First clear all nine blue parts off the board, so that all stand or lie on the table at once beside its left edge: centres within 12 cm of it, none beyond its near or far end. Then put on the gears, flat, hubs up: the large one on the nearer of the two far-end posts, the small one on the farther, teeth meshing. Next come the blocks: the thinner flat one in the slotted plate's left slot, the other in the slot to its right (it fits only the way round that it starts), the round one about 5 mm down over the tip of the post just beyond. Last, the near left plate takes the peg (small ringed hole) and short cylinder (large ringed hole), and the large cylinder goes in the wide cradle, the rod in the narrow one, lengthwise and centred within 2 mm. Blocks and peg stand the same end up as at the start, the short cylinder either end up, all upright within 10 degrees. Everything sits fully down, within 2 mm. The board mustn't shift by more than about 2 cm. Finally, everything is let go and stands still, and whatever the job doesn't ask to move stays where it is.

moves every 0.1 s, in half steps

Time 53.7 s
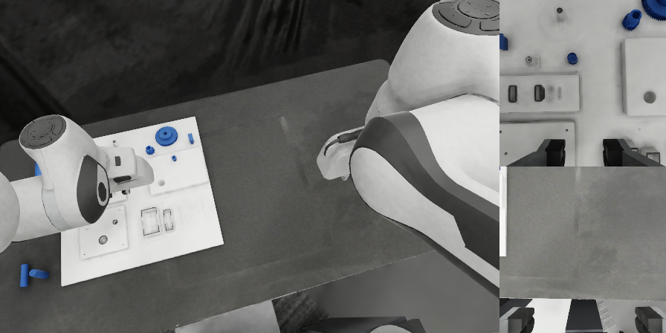C564 R549623308502600497596499530078e583535200 L421678319502600504597498524028e439544238

L540498556493498502500
L544498559493498502500
L545498561493496502500
L552498570493496502500
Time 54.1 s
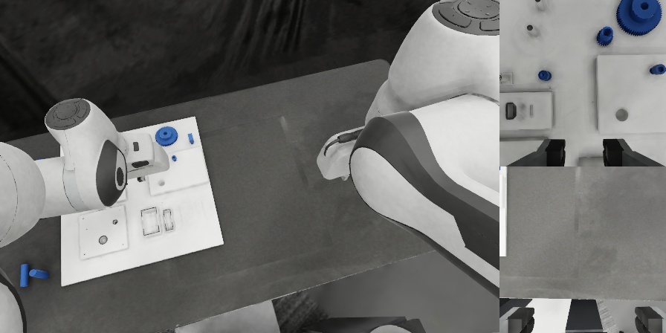C564 R549623308502600497596499530078e583535200 L429678327502600504597497524028e441547242

L540498556493496502500
L545500561492498504500
L546504564492496504500
L551504570492496504500
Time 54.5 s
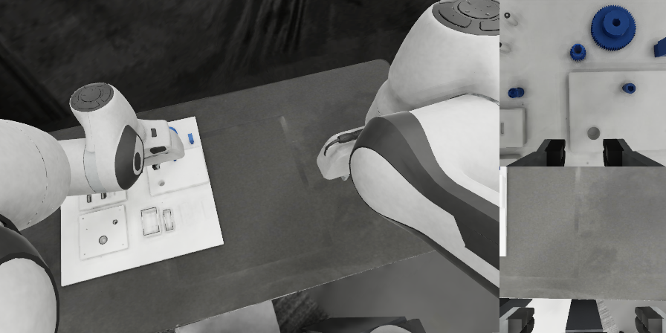C564 R549623308502600497596499530078e583535200 L437678335502600503597497524028e443550247

L551512570494496504500
L546516564494496504500
L536520556494496504500
L523516544494496504500
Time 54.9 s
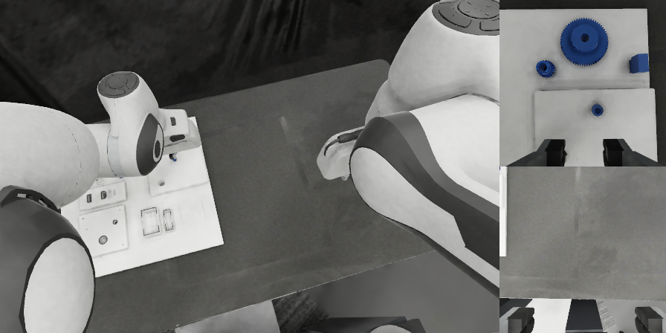C564 R549623308502600497596499530078e583535200 L445681343503600503597497524028e446554252

L511518535494496504500
L504516527494496504500
L501516522494496504500
L502514520494496504500
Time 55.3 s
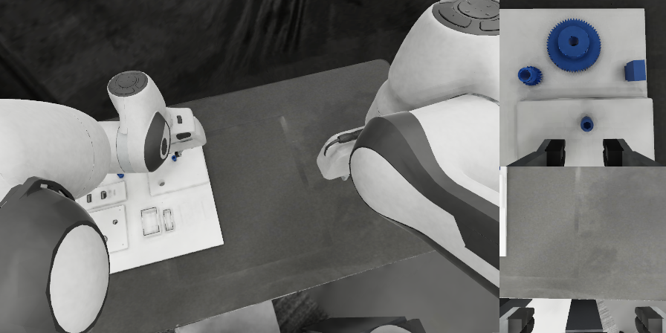C564 R549623308502600497596499530078e583535200 L447684346503600503597496524028e446558255

L503512518494496504500
L501504517494498504500
L499504515496498505500
L496506511496498505500
